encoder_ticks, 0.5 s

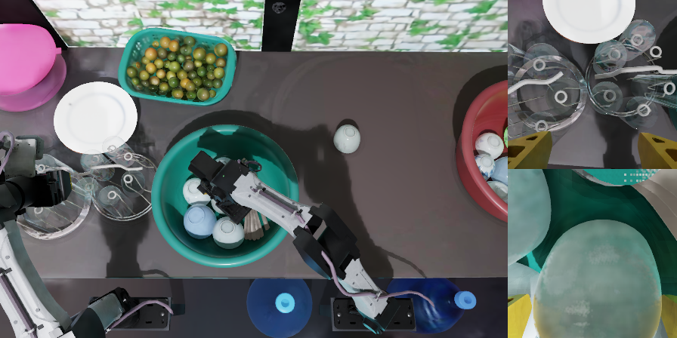R joints 52 133 109 -59 -3 93, 286 75 37, 3 14 -99, -65 -75 -12, 87. L joints 29 78 98 -84 13 24, 260 415 311, 48 3 -88, 5 -100 0, 58. Camera 26 -8 1084, 32 0 -95, 0 -100 0
2640,3557,3292,1373,2013,3103,87,2383,2934,3161,1092,2195,2316,58

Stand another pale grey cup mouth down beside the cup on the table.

2630,3558,3288,1378,2012,3090,87,2383,2934,3161,1092,2195,2316,58
